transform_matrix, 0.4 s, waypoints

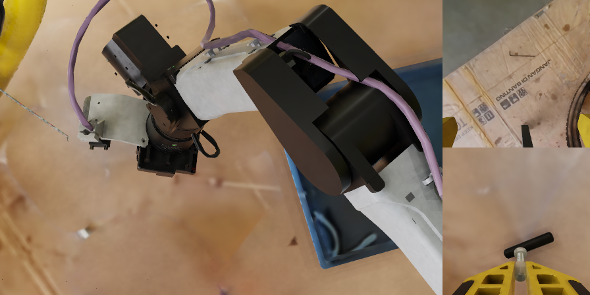R 313 -196 37, -2 0 -100, 99 -12 -2, 8. L 275 503 658, 46 -1 -89, 1 -100 2, 94. Camera -9 2 1289, 25 -21 -95, -2 -98 21
right matrix: 0.125 0.992 -0.016 0.313 0.992 -0.125 -0.003 -0.196 -0.005 -0.016 -1.000 0.037; gripper: 0.008
left matrix: 0.890 0.009 0.455 0.275 0.015 -1.000 -0.010 0.503 0.455 0.016 -0.890 0.658; gripper: 0.094

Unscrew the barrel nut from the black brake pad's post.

right matrix: 0.157 0.988 -0.007 0.328 0.987 -0.157 -0.013 -0.192 -0.014 -0.005 -1.000 0.078; gripper: 0.000
